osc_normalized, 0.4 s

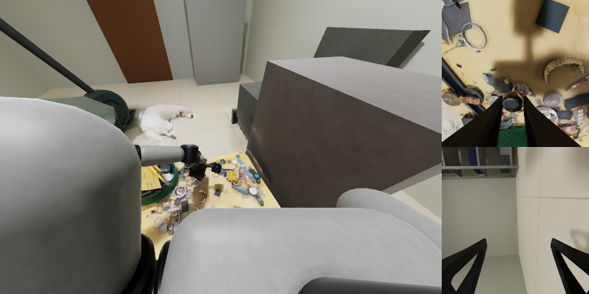R -250 -452 -122, -99 -1 -11, 11 -1 -99, 89. L 406 163 57, -2 0 -100, -99 12 2, 28. Base. Camera 64 59 629, 70 -1 -71, 0 -100 1

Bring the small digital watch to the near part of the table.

[0.000, 0.000, 0.000, 0.000, 0.000, 0.000, -0.98, -0.320, -0.132, 0.002, 0.004, -0.003, -0.293, 0.53, 0.000, 0.000, 0.000]
